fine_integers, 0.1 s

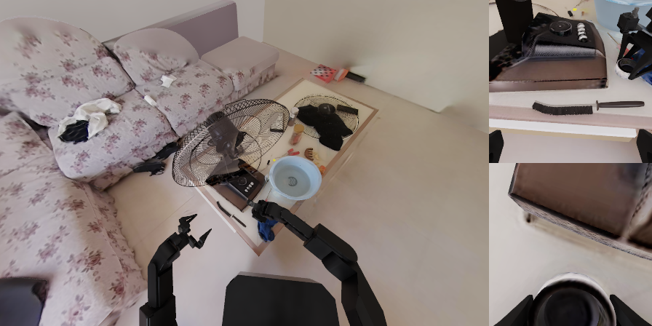R 628 153 14, 16 45 -88, 94 -34 0, 54. L 521 402 161, 74 -53 -40, -58 -81 0, 99. Base. Camera 420 162 908, 50 8 -86, 8 -100 -4
62805,15314,1358,-22942,-16015,-5771,5427,52092,40208,16093,22685,-7290,14774,9898,0,0,0

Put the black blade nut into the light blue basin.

62793,15283,2285,-22944,-16013,-5771,4495,52102,40204,16090,22686,-7292,14779,9898,0,0,1
